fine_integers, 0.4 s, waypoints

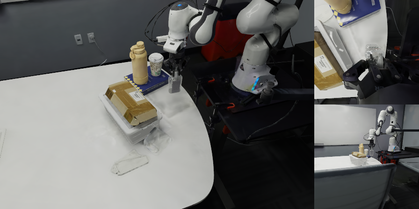R 330 -137 226, -2 -1 -100, -100 3 2, 28. Camera 704 735 935, -21 -68 -70, -95 30 0
32970,-13720,22568,21742,-22394,-65,2762

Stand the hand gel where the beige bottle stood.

32573,3265,18706,23197,-21271,-15,0
